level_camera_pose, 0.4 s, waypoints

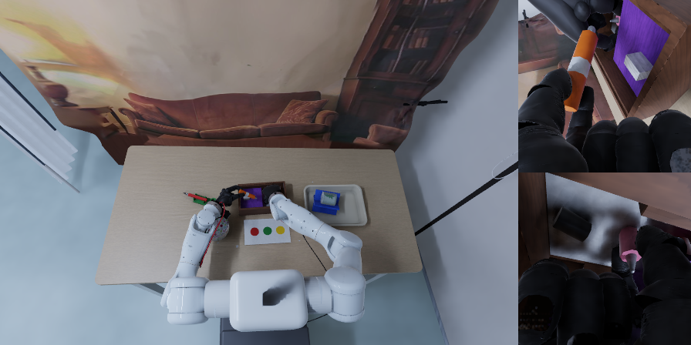R 38 1392 634, -52 86 -4, -18 -15 -97, 20, tips 10 -133 187, 7 -162 189, -5 -135 119, 4 -134 105, 26 -135 103. L -80 1271 620, 94 -18 27, -13 54 83, 16, tips 21 138 189, 21 166 184, -2 143 106, 14 142 90, 39 133 86. Camera 1410, 0 87 50, 100 0 0
R510848409448586496482485403020t500500500i500500500m500500500r500500500l500500500 L480818405594482527487554583016t500500500i500500500m500500500r500500500l500500500

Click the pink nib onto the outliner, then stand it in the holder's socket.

R510845408448586496482485403000t501499499i501502499 L480818405595482527487554583003
